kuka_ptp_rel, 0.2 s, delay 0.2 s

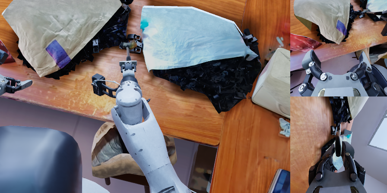R joints -61 -84 47 -76 -144 -36 29, 601 15 128, 82 26 -51, 49 16 86, 18. L joints 100 -73 -109 -118 56 -22 -61, 451 341 209, 78 -22 -58, -26 -96 2, 126. Camera -6 -195 1364, 38 9 -92, 24 -97 0

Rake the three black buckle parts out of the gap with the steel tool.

R: PTP_REL {A1 3.40, A2 -1.68, A3 -0.26, A4 6.11, A5 -0.18, A6 1.71, A7 -2.10}
R: GRIP(0.0)
